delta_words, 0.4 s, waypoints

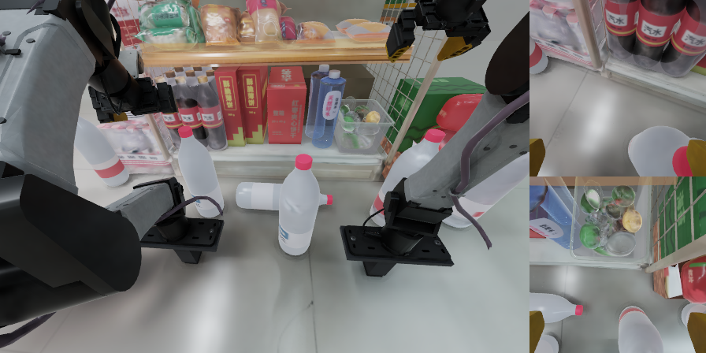R 333 99 495, 3 86 51, 100 0 -6, 94. L -279 178 430, -21 70 68, 96 0 29, 89. Camera 549, -2 67 74, 100 4 0

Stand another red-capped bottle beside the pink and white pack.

R right 0 L right 65 down 35 near 32 tipnear 1 cw 23 close 1
